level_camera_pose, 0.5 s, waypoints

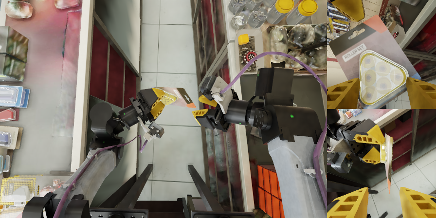R 79 510 71, -76 61 22, 45 27 85, 38. L -28 567 101, 86 16 48, 0 95 -31, 59. Camera 697, -4 99 13, 100 4 0
R520628268424561522545527585038 L493642275586516548500595469059

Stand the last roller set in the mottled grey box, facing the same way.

R516637273426565518546529584038 L493642275586515548500595470048
